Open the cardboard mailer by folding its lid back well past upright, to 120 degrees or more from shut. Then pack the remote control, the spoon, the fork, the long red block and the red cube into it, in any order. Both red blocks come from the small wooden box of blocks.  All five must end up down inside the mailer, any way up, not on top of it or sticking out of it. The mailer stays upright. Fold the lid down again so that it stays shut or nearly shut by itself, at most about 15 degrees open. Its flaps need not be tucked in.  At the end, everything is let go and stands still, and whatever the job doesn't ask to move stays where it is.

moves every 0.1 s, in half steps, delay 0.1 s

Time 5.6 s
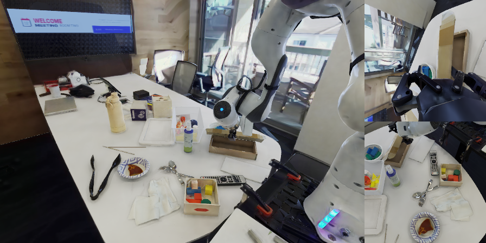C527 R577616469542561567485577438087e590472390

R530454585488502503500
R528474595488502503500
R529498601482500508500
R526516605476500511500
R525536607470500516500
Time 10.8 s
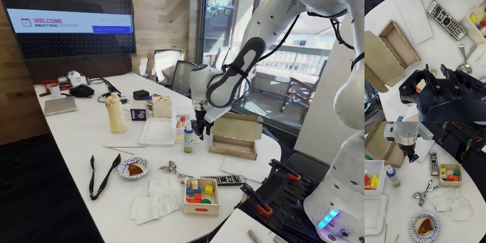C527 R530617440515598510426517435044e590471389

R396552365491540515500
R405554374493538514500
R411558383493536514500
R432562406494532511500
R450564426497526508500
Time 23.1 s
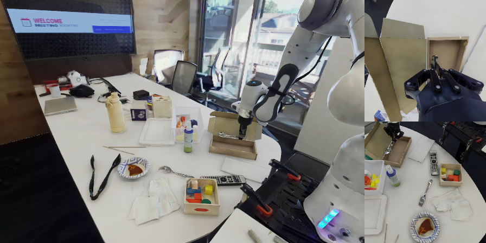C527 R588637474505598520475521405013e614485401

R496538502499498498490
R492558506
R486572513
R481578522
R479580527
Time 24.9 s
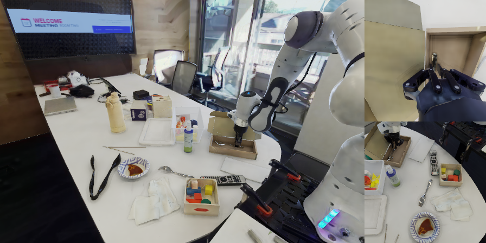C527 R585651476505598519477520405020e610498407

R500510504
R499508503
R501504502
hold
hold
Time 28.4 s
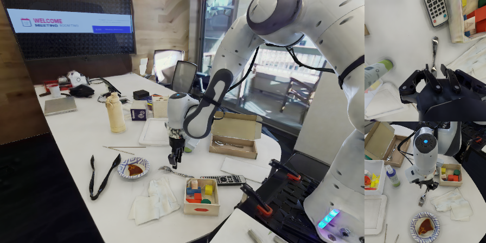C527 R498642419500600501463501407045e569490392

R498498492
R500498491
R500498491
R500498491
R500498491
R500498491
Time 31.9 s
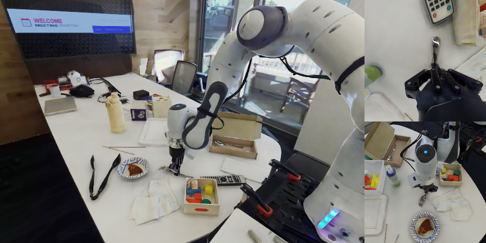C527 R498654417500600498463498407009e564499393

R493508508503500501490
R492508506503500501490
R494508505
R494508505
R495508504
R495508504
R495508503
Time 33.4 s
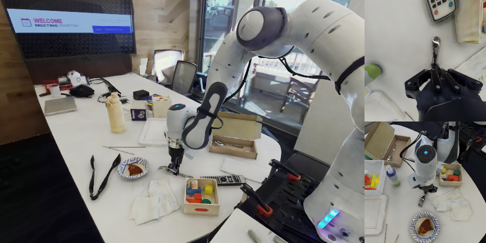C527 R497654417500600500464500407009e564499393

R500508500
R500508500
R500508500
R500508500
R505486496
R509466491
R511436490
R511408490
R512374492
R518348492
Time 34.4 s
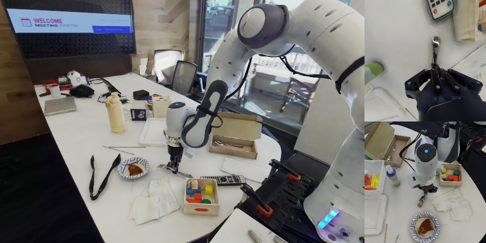C527 R495650418498600500463500407009e565497393

R544342495
R565344498495500494490
R612372510490496493490
R652400520487494495490
R681432529483492497490
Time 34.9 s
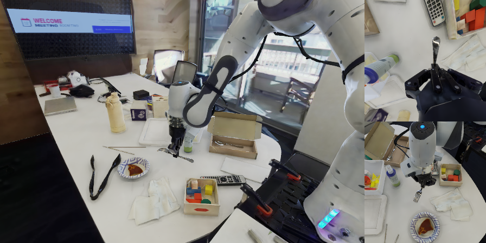C527 R499629422496600501462499407009e576482391

R693452532481490498490
R688464534479490498490e619448496
R676470538480490500490e609458494
R663470544480488500490
R653470550482488499490
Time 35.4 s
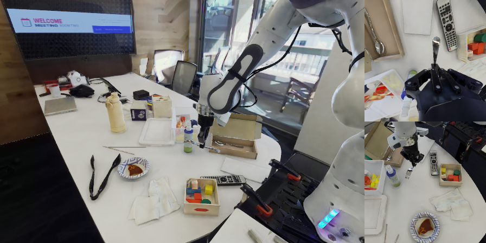C527 R531626436495600492465491407009e597476394

R645472561481488502490
R637476573481488502490
R624484583480490505490
R613494591478490506490
R593506583479490507490
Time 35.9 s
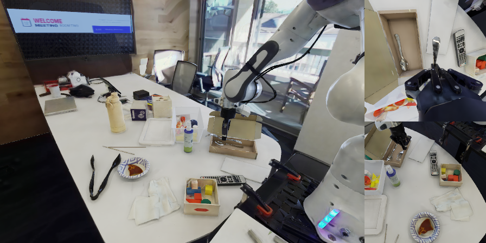C527 R561625452497599485468484406009e613478396

R577514577480490509490
R549532550483492510490
R528548527486494509490e509558529
R506544504488494508490e497544521
R496534491489494505490
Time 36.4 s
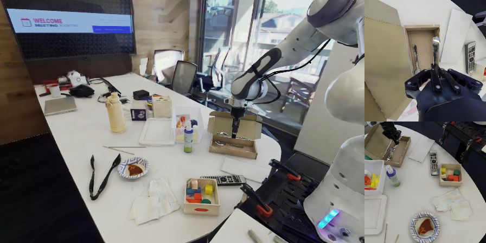C527 R576633465495597478471478407009e620488402

R489516490493494503490
R488502492495496504490
R491488495495496504490
R494482496497496503490
R497480497497496503490
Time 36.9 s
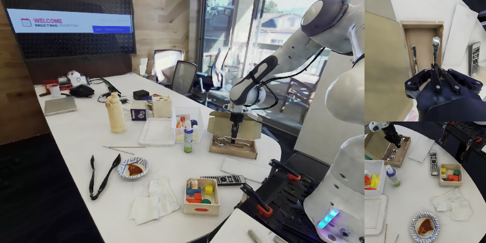C527 R575639465495597476472475407009e620494404

R496480495497496503490
R496480495497496503490
R496480495497496503490
R496480495497496503490
R495480494497496503490
R497480493
R501482493
R502482495
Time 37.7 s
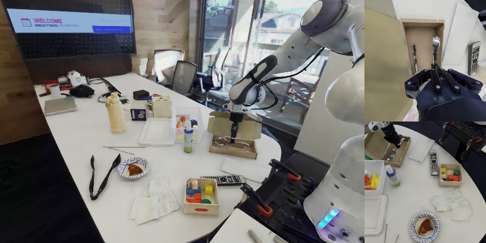C527 R574639465494597476473475407009e619494404

R504482494
R504482494
R503482492
R503482492
R503482492
R503482492
R503482492
R505484491
R507486490
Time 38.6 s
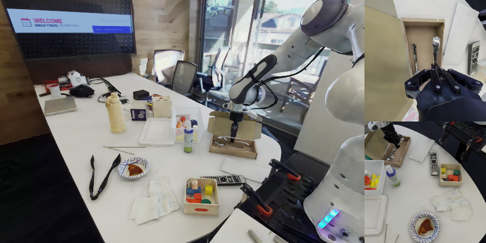C527 R574638465493597476473475407009e619494404

R506492489
R504496489
R503500492
R501500493
R501500493
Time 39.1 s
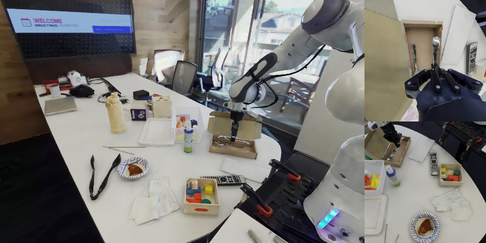C527 R575637465494597475474474407009e619492404

R501500493
R502500495
R502500495
R500500496
R500500496
R500500496
R502500495
R502500495
R502500495
R503522492
R504544489
R498562486
R485576487
R473582490
R464582494
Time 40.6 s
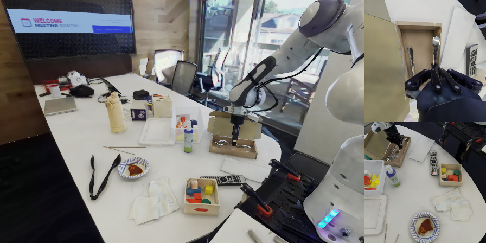C527 R576642461495596473474472408009e618495405

R470566503
R479552512505502502490
R485538516505502502514
R490530516505502502506
R490526516505502502506
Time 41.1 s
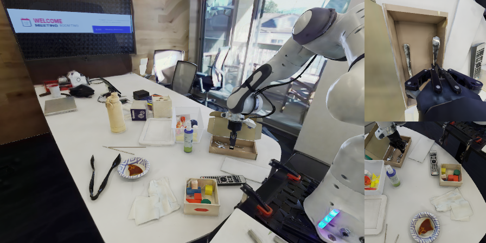C527 R573649459495596472475472407013e616499407

R491526513
R490524511
R491524513
R491524513
R491524513
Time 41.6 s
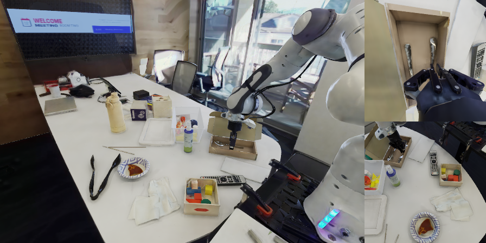C527 R573650459495596472475472408015e616500407

R491524513
R491522513
R491520513
R492516510
R493510510
R495506509
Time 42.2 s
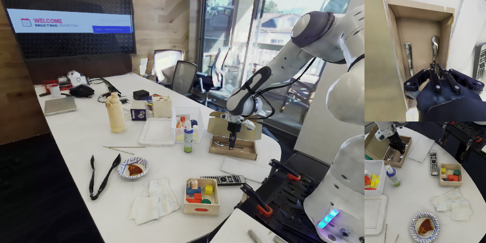C527 R572652459494596473475472407015e616502407

R495504509
R494504507
R494504507
R494504505
R494504505
R494504505
R494504505
R494504505
R495504504
R495504504
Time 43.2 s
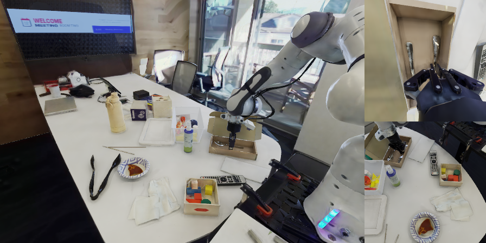C527 R572652460494596474475473407015e616502408

R497502503
hold
hold
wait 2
R503476501
R504450505
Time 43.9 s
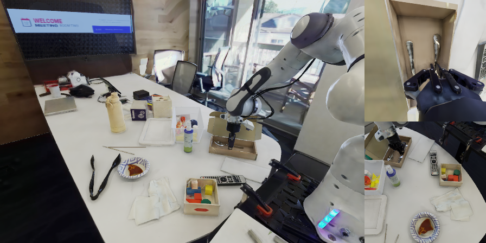C527 R571652461494597474474474407015e616502408

R510420511
R516396515
R516370497498498496540
R511356475498494496540
R491376414502486495540
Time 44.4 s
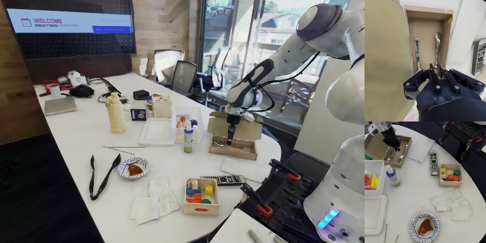C527 R571640467493597478474477406023e618496405

R476402357506480495540
R465436314510476493540
R463458297516474492532e445370415
R466474293519472493523e431384417
R469482299523472492514
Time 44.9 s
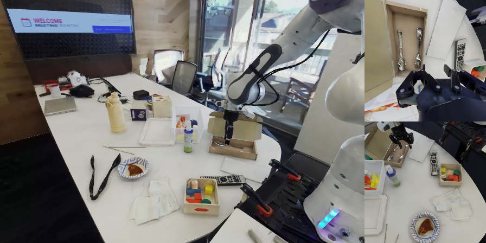C527 R560629445495598483487483402067e614478396

R475490313523474494505
R478494327523476494500
R486504361520480495500
R491512390517484494500
R498530435512490497500
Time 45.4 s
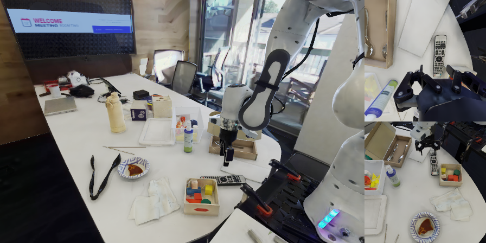C527 R551632412498600495504495400076e596469389

R503546468510496498500
R507546492505500497500
R510546502
R507536510
R507528515
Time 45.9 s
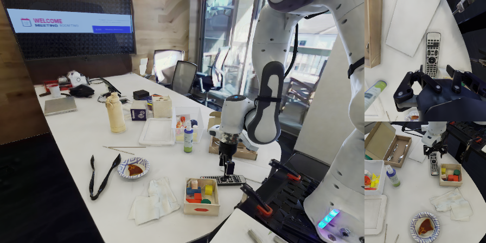C527 R550640404500600498508498400076e579473386

R507516515
R506506513
R503500512
R503496512
R505496511
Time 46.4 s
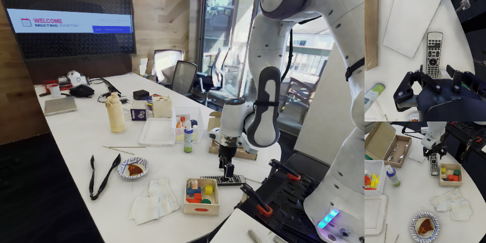C527 R550643404499600498507498400076e577476388

R504496509
R506496508
R506496508
R506496508
R506496508
R506496508
R503496507
R503496505
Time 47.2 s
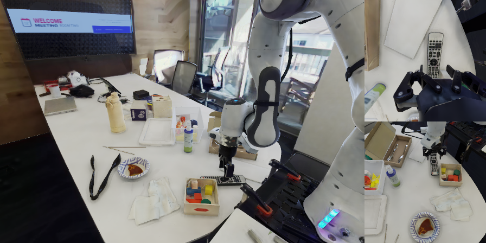C527 R551643405500600499507499400076e576476387

R502496504
R501496502
R501496502
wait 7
R501514497
R503532492500504500500
R502550490
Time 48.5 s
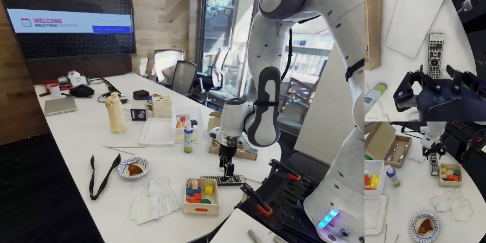C527 R551643406500600500507500400076e575477387

R501564488
R499564494
R499558498
R499546503
R499536503
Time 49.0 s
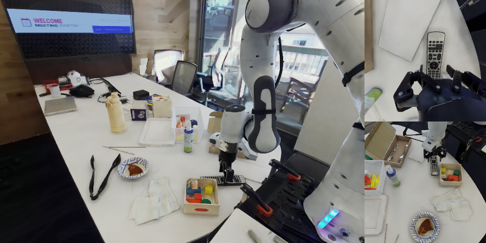C527 R551649404500600500507500400076e568483387

R499528503
R501522502
R500520500
R502518499
R502518499500504500460
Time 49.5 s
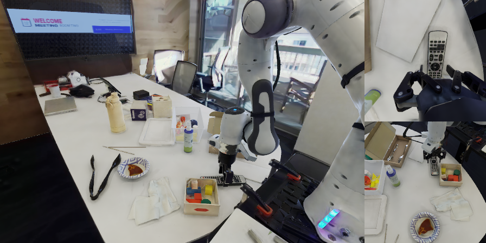C527 R551651404500600500507500400076e566485387

R502518499500504500460
R501518497500504500460
R501518497500502500460
R501516497499502498460
R503516497497504499460
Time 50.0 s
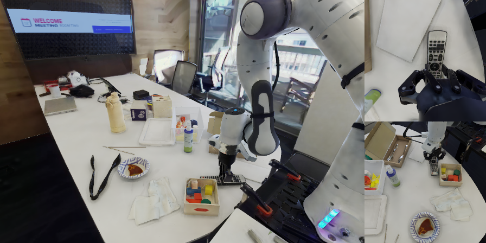C527 R551651405499600500507500400049e565486387

R504516498497504499460
R504516498497504499460
R504516498
R504516498
R504516498
R503516497
R503516497
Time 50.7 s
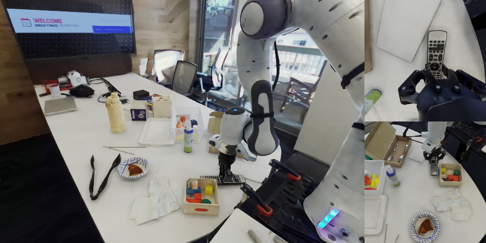C527 R551651405499600500506500400049e565486387

R505516496
R504516494
R504516494
R504516494
R507494490499510498490
R509474487499524498490
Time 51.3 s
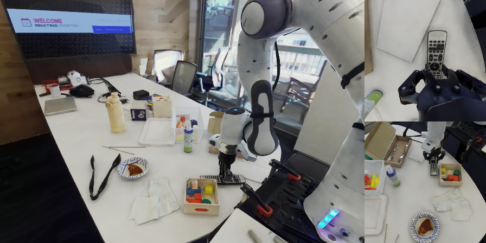C527 R551651405499600500504500400049e566485387

R509448485499524498490
R509424485499520498490
R507386490499512498490
R509358496499508498490
R518342511
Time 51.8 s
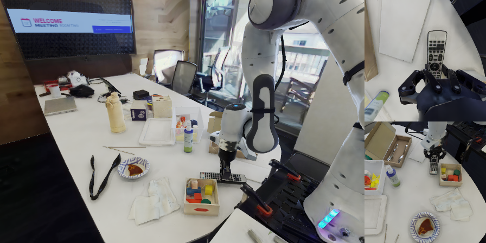C527 R550645404498600499492499400049e572479386

R531338525
R556366564503502497490
R573394596502502495490
R581434623502504495490
R577462638500506496490
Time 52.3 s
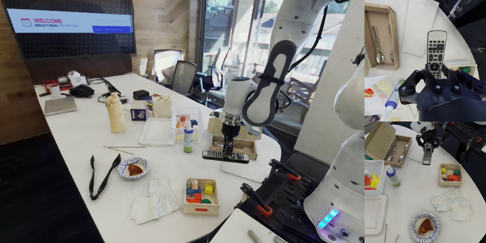C527 R554623417498600500486499401049e597462382

R570486651500510496490
R561500657499514498490
R553516658497518499490
R550526660496520500490
R543538645496520500490
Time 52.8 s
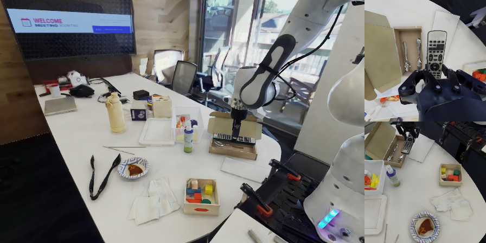C527 R569619445500600501474501403049e609465386

R537546633496518502490
R525562597497512499490
R518576569497506499490e488576556
R509570538
R501558522
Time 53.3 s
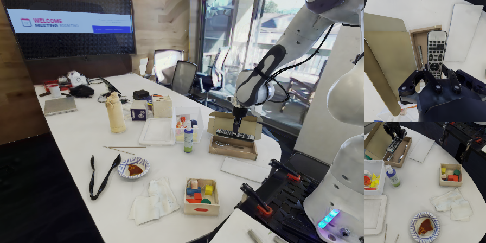C527 R577628465498600500462500407049e613477396

R493538514
R492522512
R495510513
R499502512
R499498512
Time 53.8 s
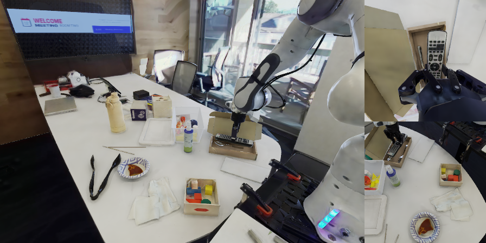C527 R576635466499600498462498408049e612483400

R500498509
R500498509
R499498507
R499498507
R499498507
R499498507
R499498507
R499498507
R500498504
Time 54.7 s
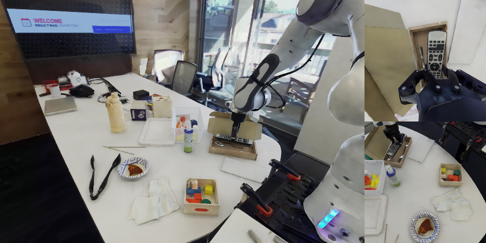C527 R576636467499600499463499407049e611483400

hold
hold
hold
hold
hold
